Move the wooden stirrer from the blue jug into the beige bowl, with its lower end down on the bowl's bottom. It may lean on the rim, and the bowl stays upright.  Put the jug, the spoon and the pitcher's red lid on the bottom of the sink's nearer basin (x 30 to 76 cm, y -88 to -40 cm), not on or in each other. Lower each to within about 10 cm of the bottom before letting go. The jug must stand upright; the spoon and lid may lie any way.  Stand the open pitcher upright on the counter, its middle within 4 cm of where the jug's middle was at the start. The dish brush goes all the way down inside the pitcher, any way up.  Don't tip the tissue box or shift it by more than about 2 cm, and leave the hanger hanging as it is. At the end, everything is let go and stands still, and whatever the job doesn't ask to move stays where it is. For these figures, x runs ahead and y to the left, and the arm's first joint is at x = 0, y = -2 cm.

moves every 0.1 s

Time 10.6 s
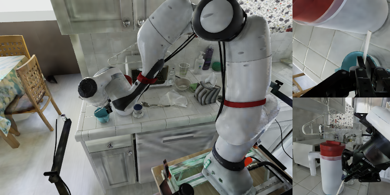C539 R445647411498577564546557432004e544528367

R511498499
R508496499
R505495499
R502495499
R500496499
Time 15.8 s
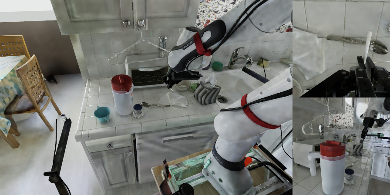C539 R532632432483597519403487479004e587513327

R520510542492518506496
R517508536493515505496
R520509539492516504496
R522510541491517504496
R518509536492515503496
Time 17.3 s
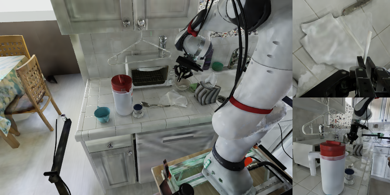C539 R552642465474597504413475543004e576517362

R517524542490517501496
R516524540490516502496
R515531540492514501496
R514536538493512501496
R510531530494509500496
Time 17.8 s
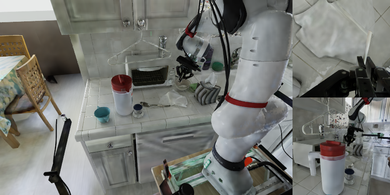C539 R557651475472596500421477557004e573523375

R507531526495506499496
R505529523497504499496
R503526520498504500496
R502520516498503500496
R503518515
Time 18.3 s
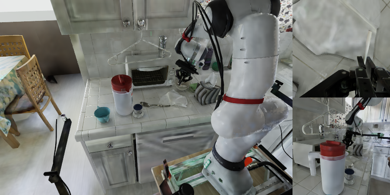C539 R558660480472596498423479561004e571529384

R503516515
R503514514
R503514514
R503514513
R503514513
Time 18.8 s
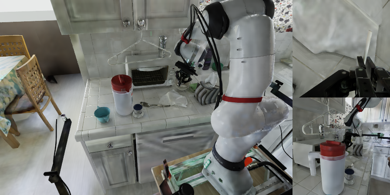C539 R558664482472596497424480562004e570531387

R503514513
R503513512
R503511511
R502509510
R502507509502500499521
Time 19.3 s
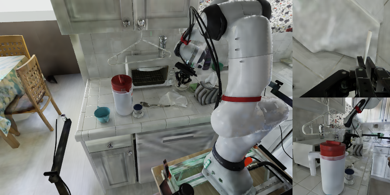C539 R558666483472596497424480562004e570533389

R502506509502500499521
R503505508501500500520
R503505508501500500511
R503505507
R502504506
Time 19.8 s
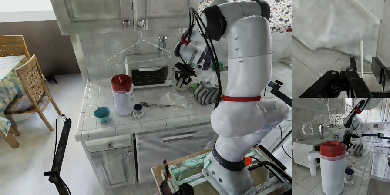C539 R559667484472596498424479562025e570534390

R501502504
hold
hold
hold
R499499498
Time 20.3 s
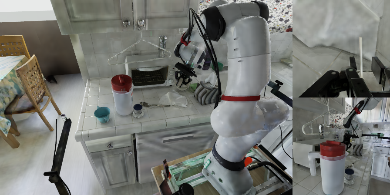C539 R559667486472596498424479562025e571534390

R500499498
R500499498
R500499498
R500499498
R500499498
R500499498
R500499498
R500499498
R500499498
R500499498
R500499498
R500499498
R500499498
R500499498
R499485492
R498471487
R490454477500497499500
R483441467500495498500
R472438459500490495500
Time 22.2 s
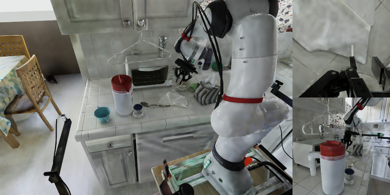C539 R556656482471596498422477558025e572528383

R465440454501488493500
R460445452501486492505
R458450452501485492505
R456455455501485492506
R454458458501485492500
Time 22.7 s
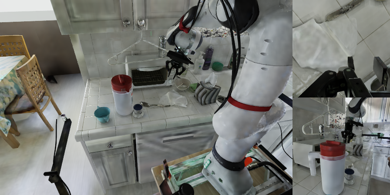C539 R538637467477597496410480540031e572518365

R458466465500487492500
R462472470500488493500
R466477476500490493500
R480486485500494494500
R479487487500494494500
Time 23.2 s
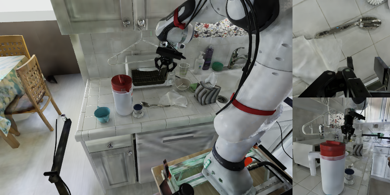C539 R522627456482598493404484524032e573516357

R475486488500493494500
R468484486500491493500
R475486492500494494500
R472485492500494494506
R471485493500494494506
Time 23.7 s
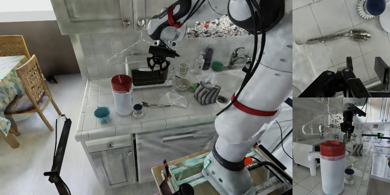C539 R511623450485598491402486513036e571515355

R466483491501492493505
R473487495501494493500
R470487495501494493508
R468488496500494493507
R463488495500492493507
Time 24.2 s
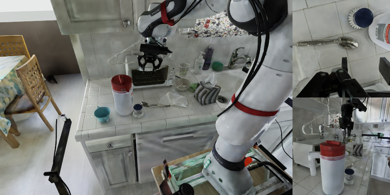C539 R499617444489599490401489502046e569515354

R470492500500495494500
R468493500500494494500
R466493500501494493500
R460491498501492493500
R467494501501495493500
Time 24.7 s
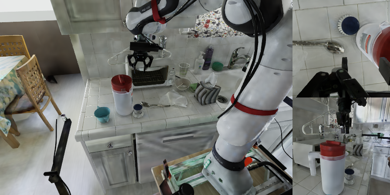C539 R486613439492599489401491490046e565517356

R465493500501495493500
R466493501501494493500
R465493501501494493500
R467494501501495494500
R471495503501496494500
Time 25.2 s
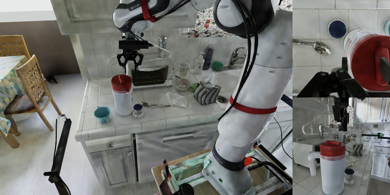C539 R475610434496599489402494480046e561518358

R476497505501497494500
R480498507501498495500
R483499507501499495500
R485499507502500495500
R487499507502500495500
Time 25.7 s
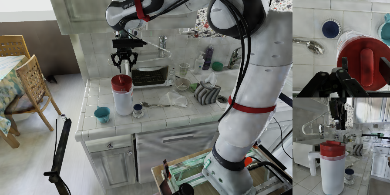C539 R469608433498599488403495475046e557520360

R487499507502500495500
R488500507502500495500
R489500507502500495500
R492502508502501495500
R494502509502502496500
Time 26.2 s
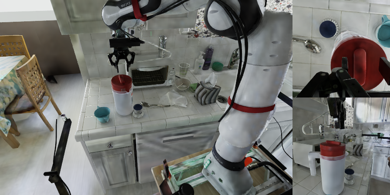C539 R466607432499599488404496472046e556521361

R496503509502502496500
R497502509502502496500
R497502509502502496500
R497502509502502496500
R496503508501502496500
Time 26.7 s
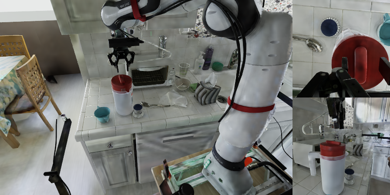C539 R466607433501599489404498473046e555521362

R496502506501502498500
R497502504
hold
R502499500
R502498499
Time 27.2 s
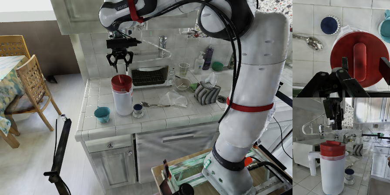C539 R464608434503599490403500474046e553523364

R503498499
R503498499
R503499498
R503499498
R502499498
R502499498
R502499498
R502500498
R502500498
R502501498
R501501498
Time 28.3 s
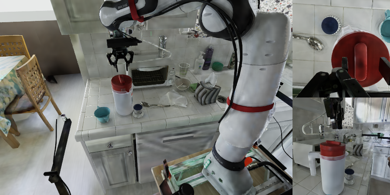C539 R465607434503599490403500474046e553522363

hold
hold
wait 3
R495508506500498500500
R491516512500497500500
R490523514500496500500
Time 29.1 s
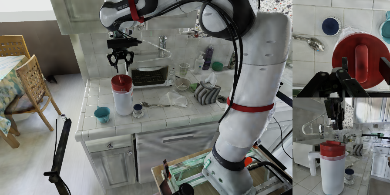C539 R465608434503599490403500474046e553523363

R488528516500496500500
R488528517500496500500
R489524516500496500500
R490519514501497501500
R491515513
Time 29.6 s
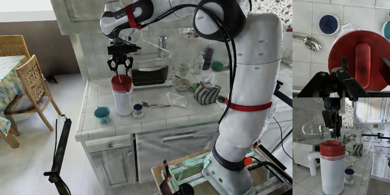C539 R464617436503599489404500472046e551525366

R492513511
R493513510
R494514509
R495514508
R496512508
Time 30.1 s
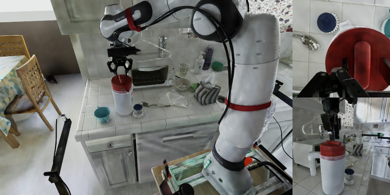C539 R463619437503599489404500472046e550526367

R496509508
R496507507
R496506507
R496506507
R496506507
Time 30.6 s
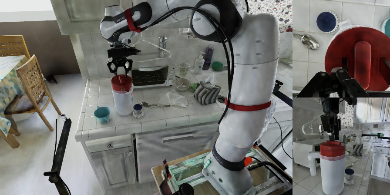C539 R463620437503599489404500472046e549526367

R497505507
R497504505
R498501504
R498499503
R498497502
